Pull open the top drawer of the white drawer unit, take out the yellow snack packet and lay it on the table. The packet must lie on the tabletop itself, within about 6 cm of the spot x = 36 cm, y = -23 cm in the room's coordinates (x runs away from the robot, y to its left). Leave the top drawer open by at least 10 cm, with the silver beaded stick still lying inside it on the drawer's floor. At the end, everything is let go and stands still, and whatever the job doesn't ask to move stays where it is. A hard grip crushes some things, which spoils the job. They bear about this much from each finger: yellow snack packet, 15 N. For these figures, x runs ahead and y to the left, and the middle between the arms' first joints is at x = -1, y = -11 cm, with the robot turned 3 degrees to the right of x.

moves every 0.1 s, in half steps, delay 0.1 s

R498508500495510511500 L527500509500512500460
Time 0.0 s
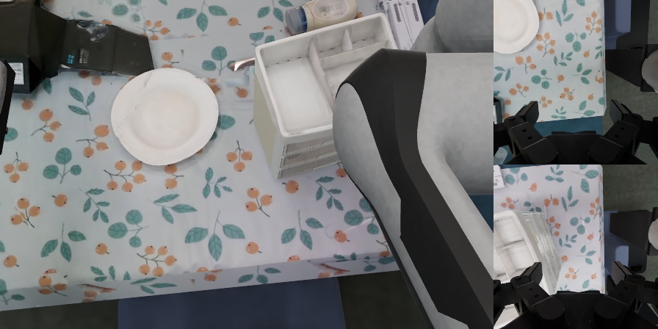C571 R546640305499600500504500400085e551555187 L422640298498600496504496400085e425554183

R498514500489520523500 L556500521500524500460
R496520499484530534500 L581500530500536498460
R498528500477536539500 L598502537500542498460
R498532502475536541500 L604506541499544496469
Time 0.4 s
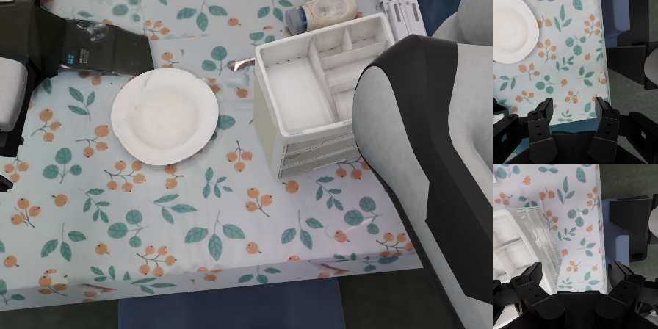C571 R545641305488599498496497400085e552554188 L428639300497600498493498400047e424554184

R497532506473536541500 L603510543497544496478
R497530508473536541500 L601510545495542495493
R495528509473536539500 L601510547495542495500
R497526508473536539500 L601510547495542495500
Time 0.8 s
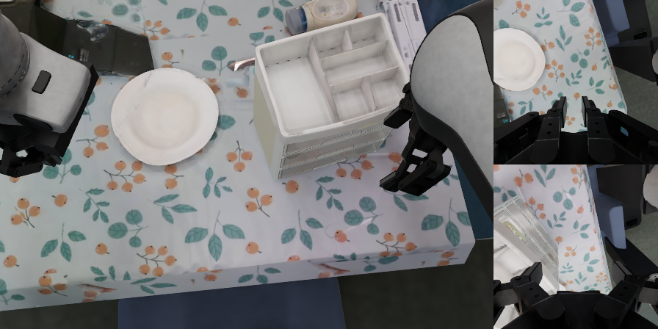C571 R545645305467594492480485403085e553552194 L442639305496600499471498404020e422551189

R495526507473536541500 L603510547497544496500
R497524508473536541500 L603510545497544496500
R497524508473536541500 L603510543497544496500
R499524508473536541500 L604508541495542495500
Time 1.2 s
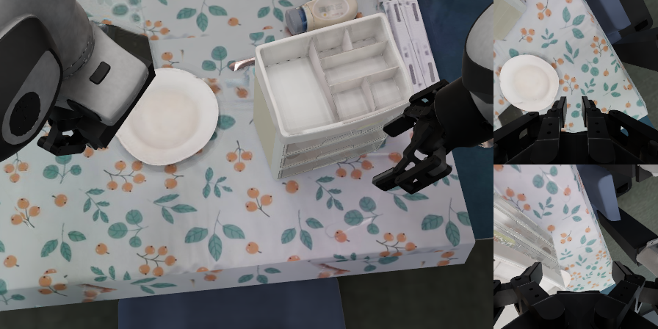C571 R544648305447584491468470410085e555549201 L455639310496600500451498413020e423549198

R499526508473534541500 L604508541495542495500
R499526508473534541500 L603508543495542495500
R499526508475534541500 L605510544495542495500
R499526508475534541500 L605510544495544495500
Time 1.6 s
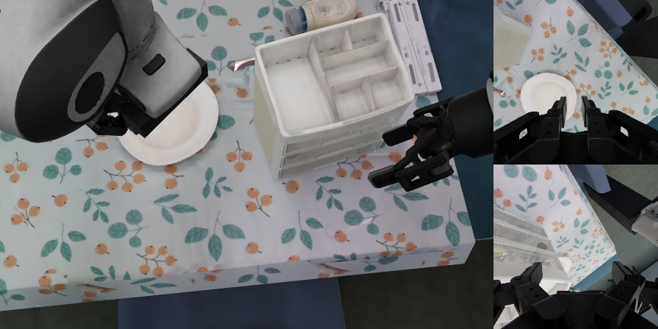C571 R543651305430571494460453421085e557548209 L469639315497600501434498425020e425547207

R499528506477534541500 L605512544497544496500
R499528504477532541500 L605510544497544496500
R499530504479532542500 L603510543497542496500
R500532502478532544500 L603510545496540498500
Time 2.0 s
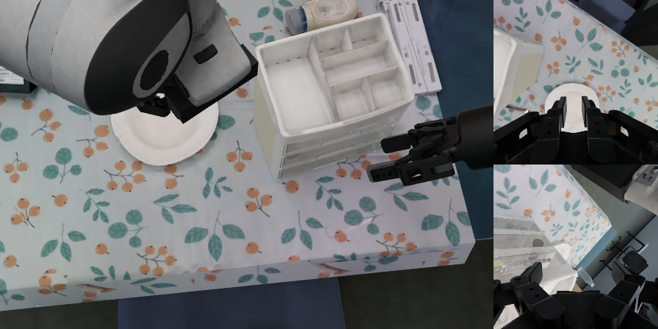C571 R543654306417555500458437434085e559547217 L483639320498600501419499441020e428546217

R500534502478534544500 L603512545496536498500
R500534502478534544500 L601516547496530499500
R500534502481534542500 L601518547498526500500
R500534502481534542500 L599520549498522502500
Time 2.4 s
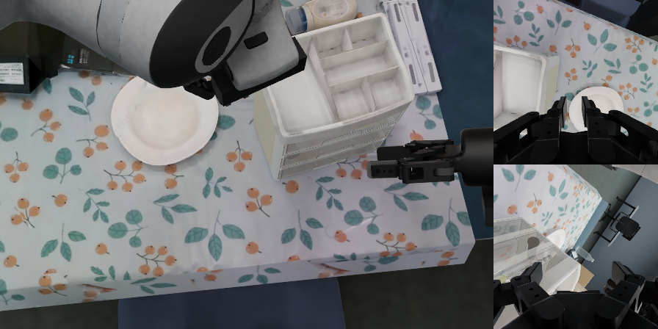C571 R542657307408537511462423449085e560547227 L497639325500600500410500456020e433547227

R500532502481534542500 L597520549498520502500
R502532500481534542500 L593522546500518502500
R502534500483534542500 L589526546499516504500
R502534502483536542500 L574540538498514504500
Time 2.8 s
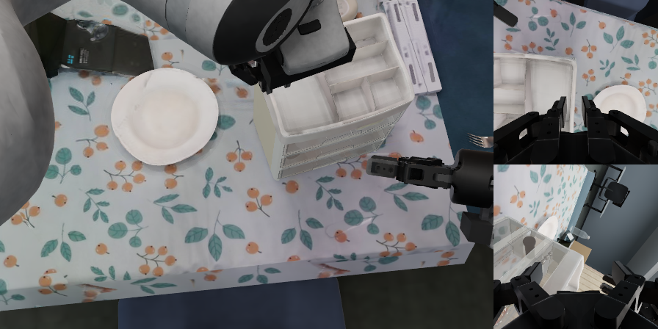C571 R542660308405520524472411463085e562548237 L511641330501600500407501464020e438550237

R504534502483536542500 L560554532498510504500
R503532504483534538500 L537568523498506504500
R503528506486528532500 L520570519
R503524506489524527500 L510564513
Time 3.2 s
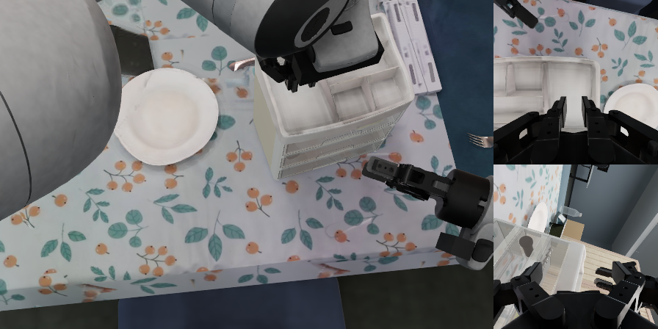C571 R542663308408505539485404476085e564552249 L519648333501600499405500469020e442553246

R501518508491520521500 L507552511
R498518512491522523500 L503534506
R496516516491524527500 L501520504
R494516517488524529500 L500512502
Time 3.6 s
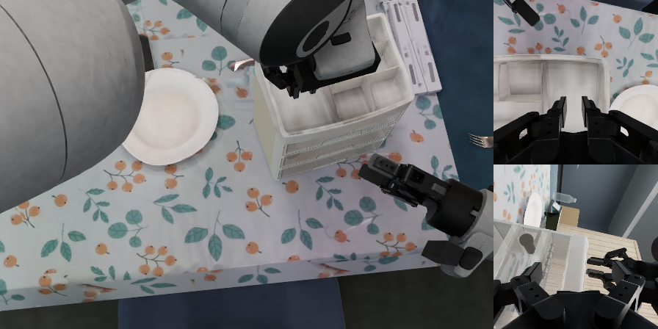C571 R542665310412498548493402482085e565555256 L520654334501600498405500469020e444555249

R494520515486522529500 L500510502
R496520516487522527500 L500510502
R496518518487522527500 L500510502
R498516516487520525500 L500510500
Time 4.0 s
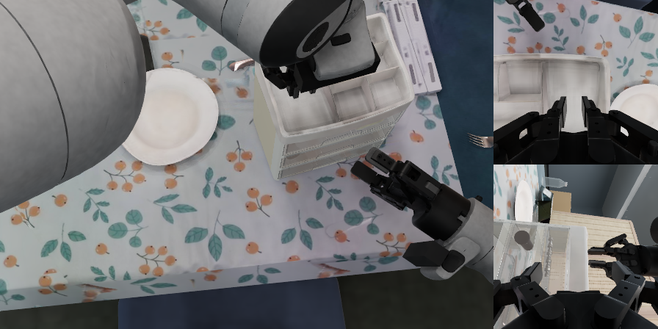C571 R541666313419490557502401487085e566558262 L520654335500600499405500470020e444555249

R499512510492514519500 L500510498
R501510504494508513500 L500508498
R502506502497506510500 L500504500
R504504502497504508500
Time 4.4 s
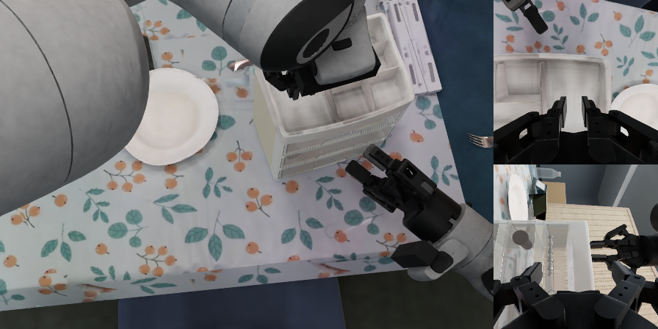C571 R540668314422487562508401490085e566560266 L520656334500600499405499469020e444555249

R504504502497504506500
R502504502497504506500
R502506502497504506500
R500506500
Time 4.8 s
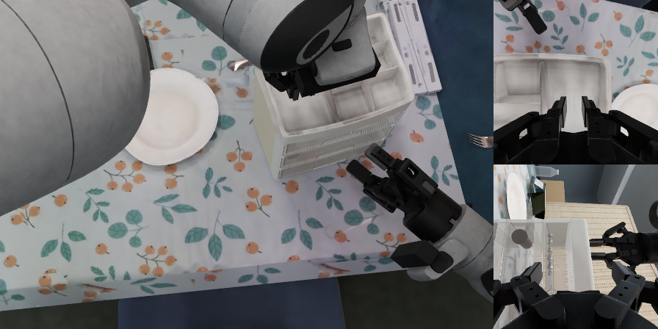C571 R541668314423486563510401490085e567561266 L520656334500600499405499469020e444555249

R500506498
R500502498
R500500500
hold
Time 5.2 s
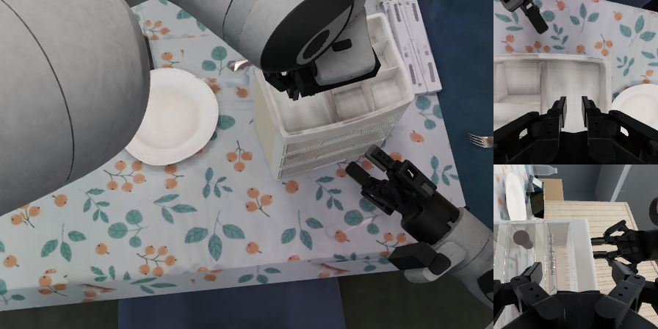C571 R541669314424486564512401492085e567562268 L520656334500600499405499469020e444555249

R500496502
hold
hold
hold
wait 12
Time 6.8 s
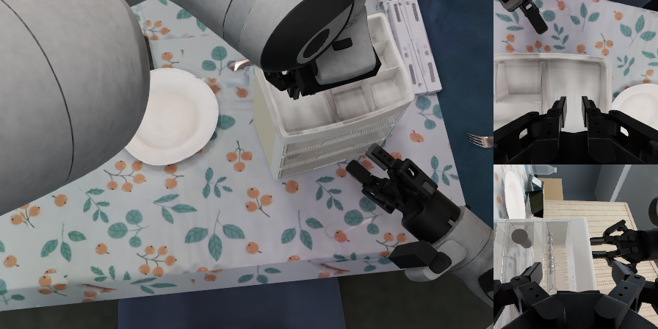C571 R541668314424485564511401491085e567561267 L520656335500600500405500469020e444555249

hold
R498502498
R495504507 L503514492
R492504515 L506526485
R491504525 L509540479
R490506531 L509550473
R490506533 L509546479
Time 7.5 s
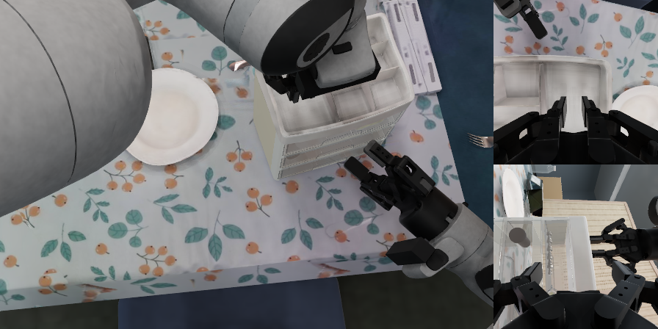C571 R540668316425485564511401490085e567561268 L520657333499600499405499469020e445555250

R492508535 L508538485
R494508533 L505528491
R494508531 L505522495
R494508530496496499500 L505520495
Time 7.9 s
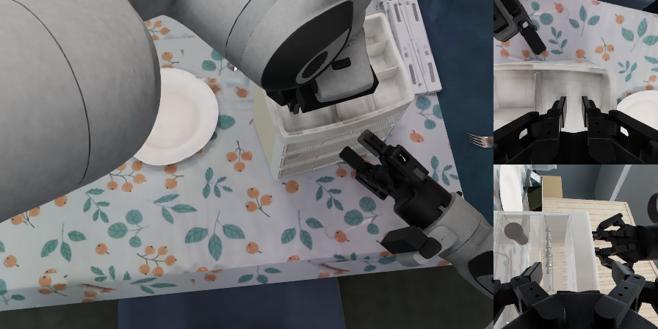C571 R539668320425485564511401489085e565562268 L520662332499600498405499469020e445556250

R495508528494496499500 L505522495
R494508530494498501500 L505522495
R496508530494498501500 L505524495
R497504522 L505524495
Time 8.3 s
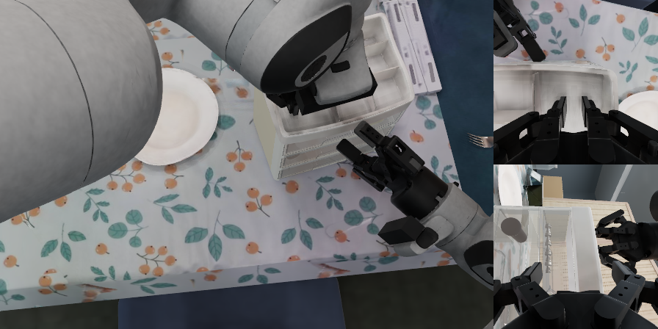C571 R537668324424485563510401489085e564562269 L520663332499600499405499469020e445556251

R498500514 L506524497
R501498510 L506520497
R503494508 L504520497
R503492506 L504520497
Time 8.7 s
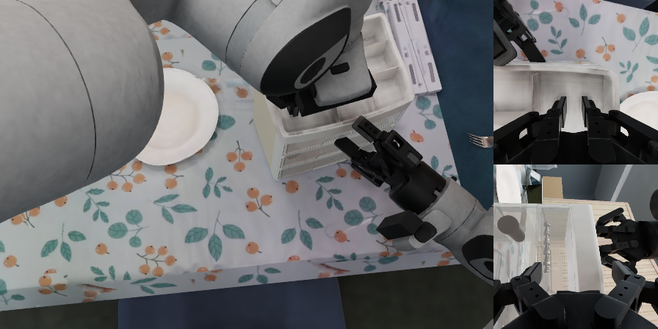C571 R537667325424485563510401489085e564561269 L520664332499600499405499469020e445556251

R501490504 L504520497
R502490502 L504520497
R502486502 L504520497
R502486500 L504520497
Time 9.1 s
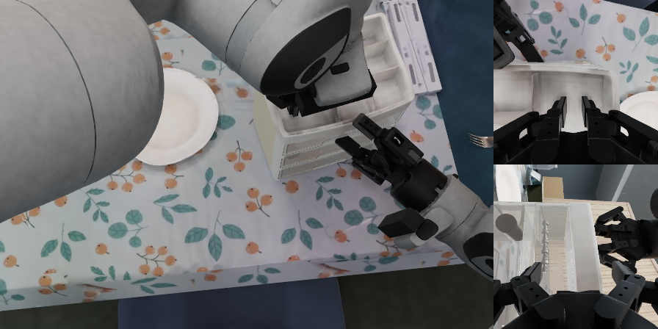C571 R537667326423486563510401490085e564561268 L520664332499600499405499469020e445556251

R502486500 L505520495
R502486500 L505520495
R502486500 L505520495
R502486500 L505520495
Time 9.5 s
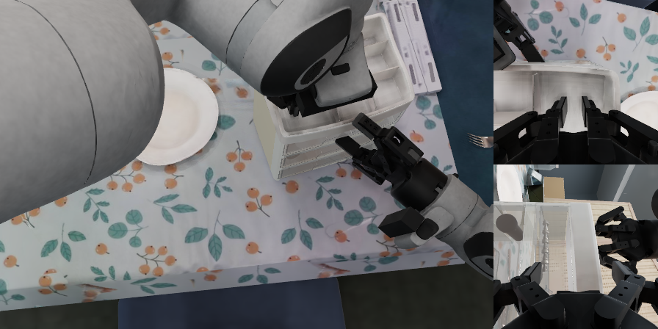C571 R537667326423487563509401490085e563560267 L521664332499600499405499469020e445556251

R502486500 L505520495
R502486500 L505520495
R502486500 L505520495
R502486500 L505520495
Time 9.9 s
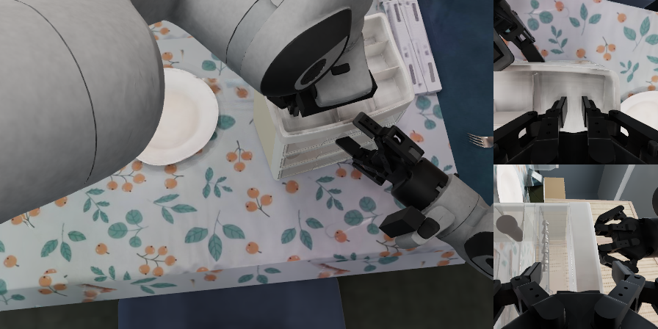C571 R537667326423488563510401492085e563560266 L521664332499600499405499469020e445556251

R500488500 L505520495
R500488502 L503520494
R500488502 L503520494
R500488502 L503520494
R501488494 L503522492
R504490484 L503522492
R510490465 L503522492
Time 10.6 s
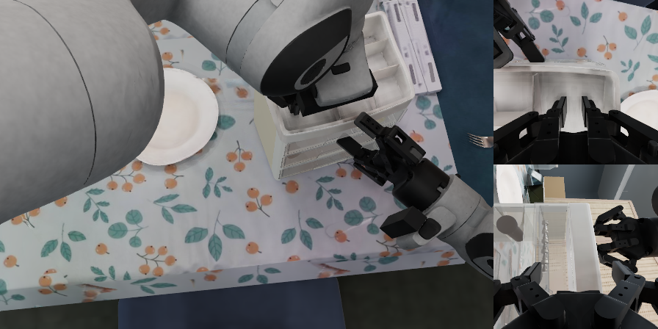C571 R538666325424488563510401492085e563559265 L521664332500600500405500469020e445556251

R515492445 L501522492
R522492422 L501522492
R528494407 L501522492
R528494403506500501500 L501522490
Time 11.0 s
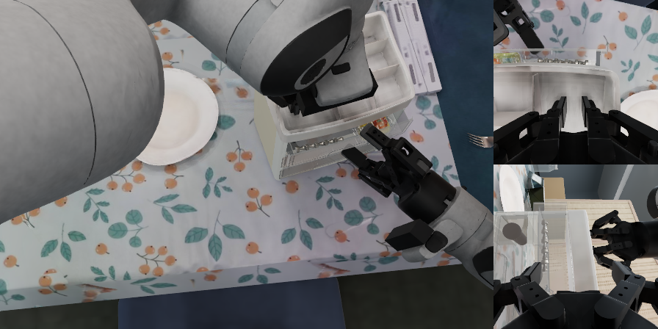C571 R540666319424488564510401494085e565559264 L521664332500600500405500469020e445556251

R527496411506500501500 L501522490
R522496422 L501522490
R515498445 L501524490
R512500455 L501524490
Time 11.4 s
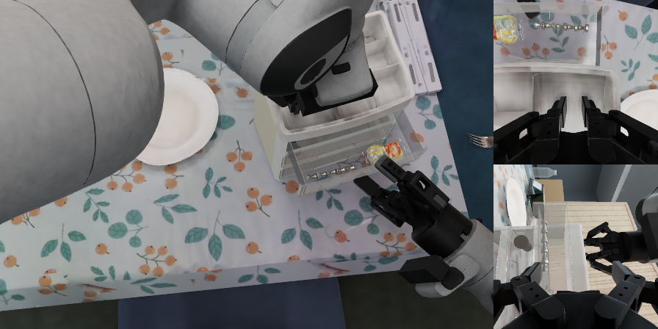C571 R544666308425487564511401493085e569558261 L521663332500600500405500469020e445556251

R509500459504496499500 L501524490
R509502459504496499500 L501524490
R509502459 L501524490
R509502461 L501524490
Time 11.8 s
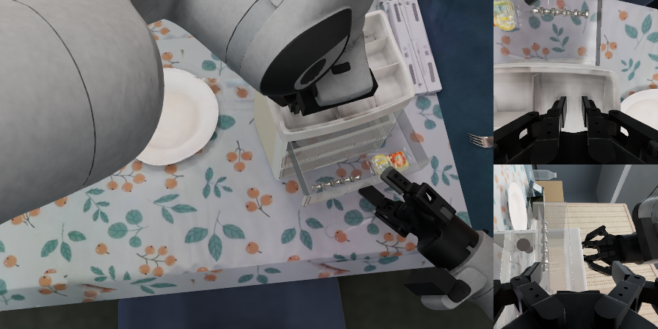C571 R545666304424487564511401493085e570558260 L521663333500600500405500469020e445556251

R507504465 L502524488
R506504467 L502524488
R507504465 L502524488
R508506465 L502524488
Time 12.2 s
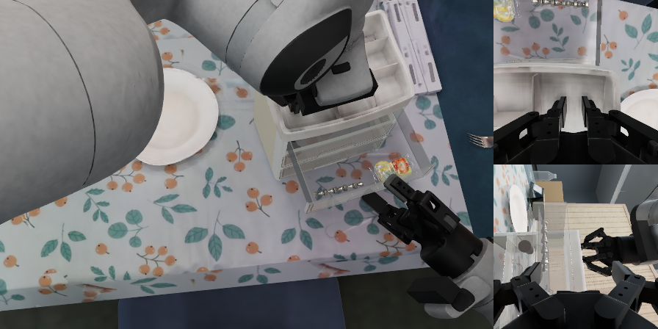C571 R546665302424487564511401493085e571558259 L521663333500600500405500469020e445556251

R506506469 L502524488
R505506474 L502524488
R503506478 L502526488
R503506478 L502526488
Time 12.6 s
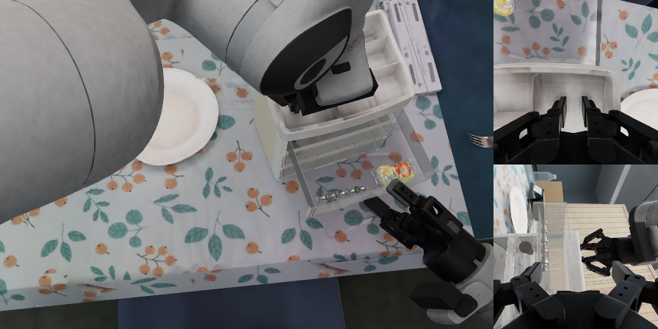C571 R546665300425487564511401492085e572558259 L521663333500600501405500469020e445556251

R503506478 L502526488
R503506478 L502526488
R502508482 L502526488
R502508488 L502526488
R499508494 L502526486
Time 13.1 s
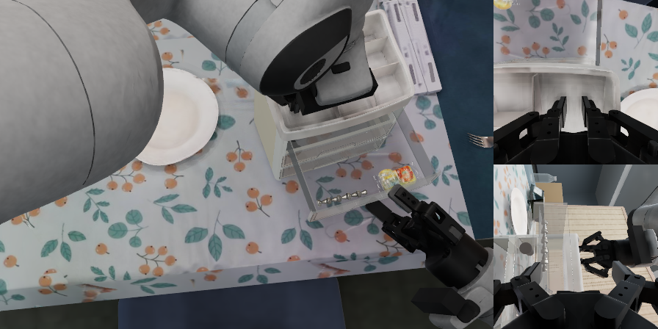C571 R547665298424486564510401491085e573558258 L521663333500600501405500470020e445556251

R498510498 L502526486
R498510500 L502526486
R498510500 L502526486
R498510500 L502526486
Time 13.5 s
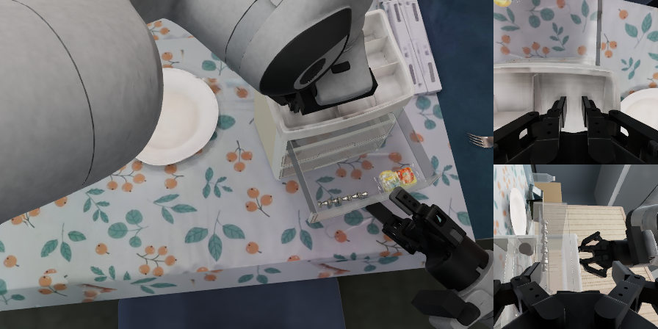C571 R547665297424485564511401490085e574559259 L521663333500600501405500469020e445556251

R498510500 L502526486
R498510500 L502526486
R498508502 L502526488
R498508502 L502526488
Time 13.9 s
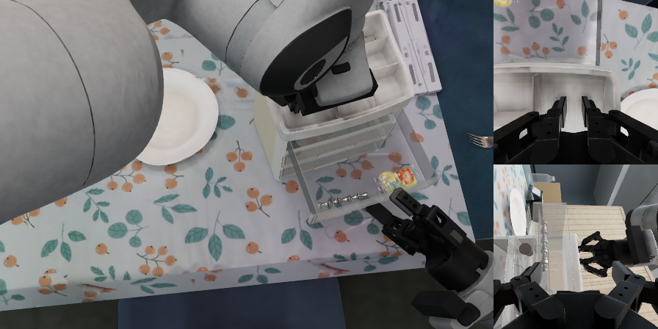C571 R547665297424485564512401491085e574559260 L521663333500600501405500469020e445556251

R498506502 L502524488
R498506502 L502524488
R498506502 L501524490
R498504500 L501524490
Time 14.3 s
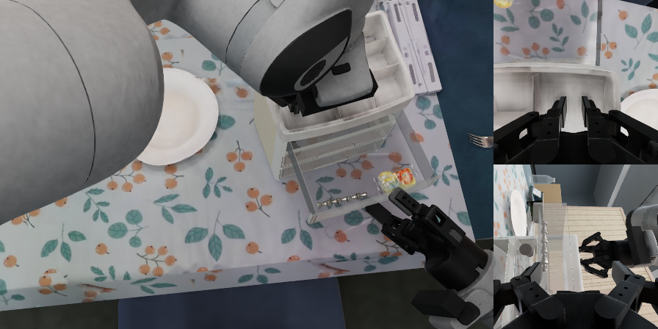C571 R547666297424485563512401491085e574559260 L521663332500600501405500469020e445556251

R500504500 L501524490
L501524490
L501524490
L501524490
L501522492
L501522494
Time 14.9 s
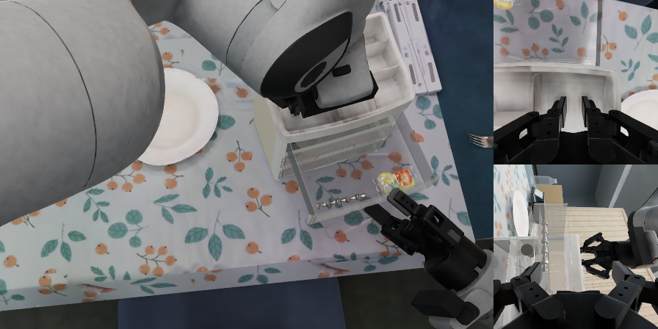C571 R546666297423486563511401491085e574560261 L521664332499600500405500470020e445556251

L501522494
L501522494
R502514502 L501522494
R502532502 L501522494
R502542500 L501520494
R504548497 L501520496
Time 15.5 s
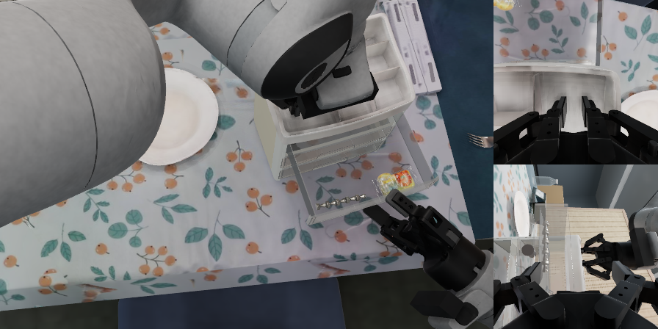C571 R546667297423486562510401491085e574560262 L521664332499600500405499470020e445556251

R514546488 L501520496
R523540479498506502500 L501520496
R526524471498506502500 L498490500
R527510463 L497462506
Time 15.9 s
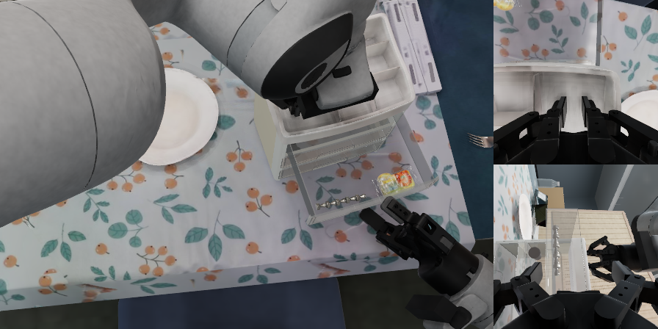C571 R546671295423486562511401490085e576565267 L521664332499600500405499470020e445556251

R525500463 L497442510
R553500477 L499424508
R578502490 L500414502
R591504499 L501418496
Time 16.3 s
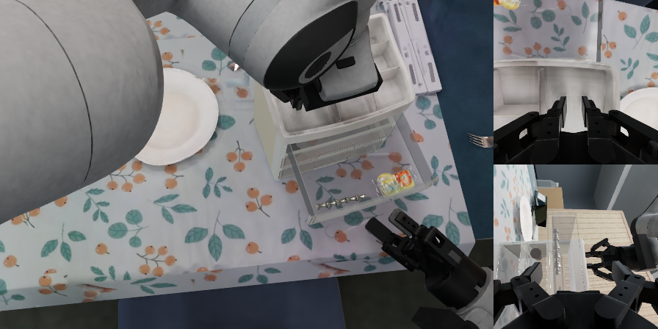C571 R549671291423485562511401490085e579566267 L521660333499600501405499469020e445556250

R604508503 L511432477
R608512504 L523446463
R603514501494500501500 L532460452
R605516501494500503500 L542470439
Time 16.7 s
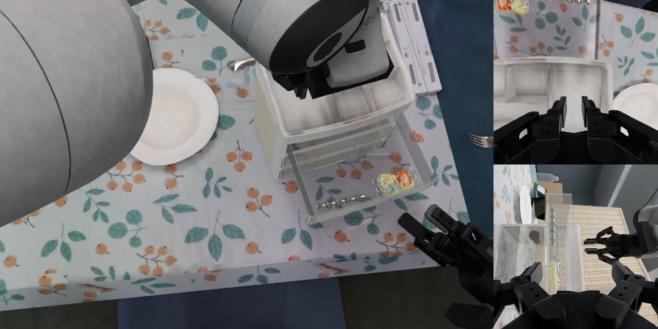C571 R562669293424485563510401488085e583567266 L523652333499600502405499470020e445555248

R605516499494500503500 L549476430
R601516499494498503500 L547478429
R573516495494498503500 L554484426
R545516494494498503500 L558490425
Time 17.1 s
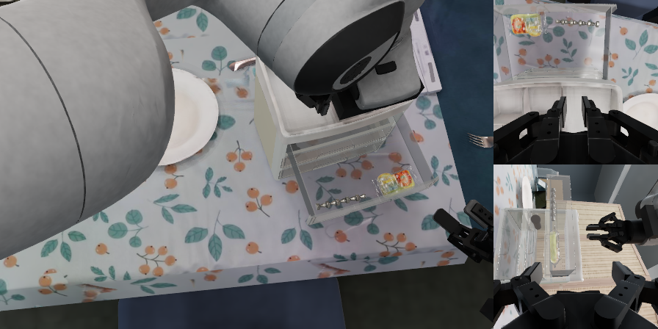C571 R575669295424485563509401488085e587570266 L530651325499600501405499470020e446554246

R521516491494498503500 L544492439
R511514491494498503500 L551502444
R509512491494500503500 L557514449
R509510493494500503500 L549516462
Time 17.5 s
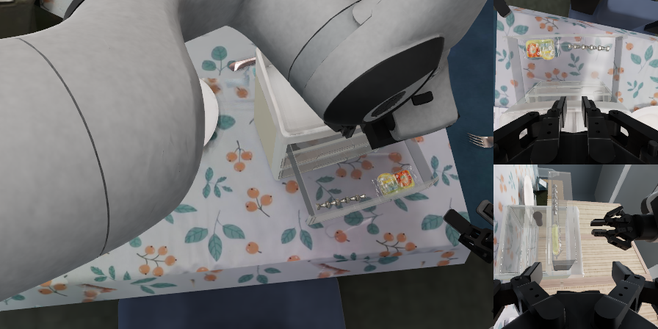C571 R578670294424485563510401488085e589571267 L538652317499600501405500470020e448555245

R509510493 L557524467498498500488
R509508495 L559524477500498498488
R509504495 L561522483500498498489
R504500499 L550514490
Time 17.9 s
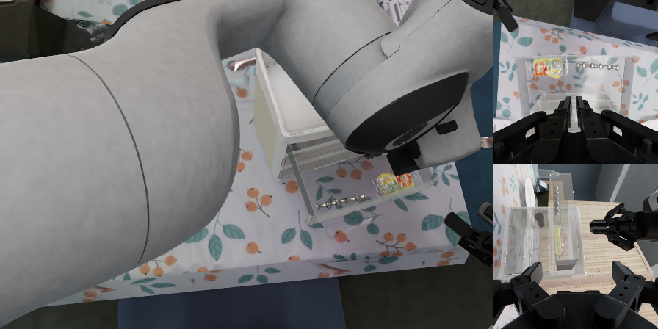C571 R579672294424486563511401491085e590572267 L544656310499600500405499468008e451556246

L543512495
L536512499
L532510500
L528510500
